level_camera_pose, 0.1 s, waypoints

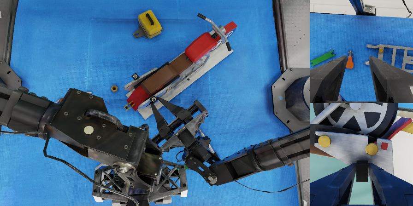R 28 545 105, -58 26 77, -76 18 -63, 14. L -2 466 -92, 7 90 -43, -100 5 -6, 26. Camera 675, 4 98 19, 100 -4 0
R507636276442526577424518437014 L500617227507590457400505494026

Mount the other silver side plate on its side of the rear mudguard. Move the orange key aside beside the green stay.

R507637276443525578424521438000 L499617227506590457400504494027
